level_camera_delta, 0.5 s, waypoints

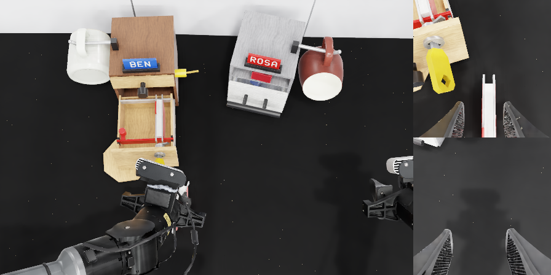R 305 697 219, -8 76 65, 99 0 12, 44. L -62 782 225, 16 81 57, 96 -1 -27, 33. Camera 884, 0 92 40, 100 0 0

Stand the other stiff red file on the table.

R500500500500500500499 L471461579499478501496
